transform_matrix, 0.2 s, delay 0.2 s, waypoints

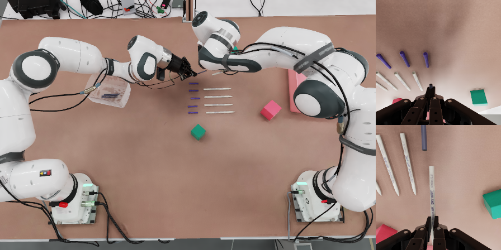R 560 -182 112, 2 -46 -89, 100 2 2, 9. L 554 -9 72, 2 -72 -69, 100 2 0, 4. Camera -93 21 1040, 36 0 -93, -1 -100 -1
right matrix: -0.010 1.000 0.023 0.560 0.890 0.019 -0.456 -0.182 -0.457 0.016 -0.890 0.112; gripper: 0.009
left matrix: -0.011 1.000 0.016 0.554 0.690 0.019 -0.724 -0.009 -0.724 0.003 -0.690 0.072; gripper: 0.004

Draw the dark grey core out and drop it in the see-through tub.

right matrix: -0.027 1.000 -0.002 0.546 0.998 0.027 -0.059 -0.166 -0.059 -0.004 -0.998 0.049; gripper: 0.000
left matrix: -0.018 1.000 0.002 0.525 0.892 0.017 -0.452 0.140 -0.452 -0.006 -0.892 0.118; gripper: 0.000
